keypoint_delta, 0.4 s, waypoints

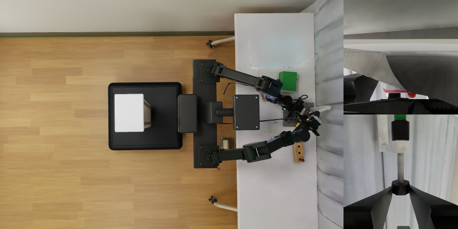R 809 1696 38, 72 17 68, -68 0 73, 28. L 838 1927 33, 83 13 -54, 54 0 84, 68. Camera 1983, 2 100 2, 100 -2 0

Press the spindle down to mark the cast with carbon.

R500500500492500509508500491 L502500497490498487511498517
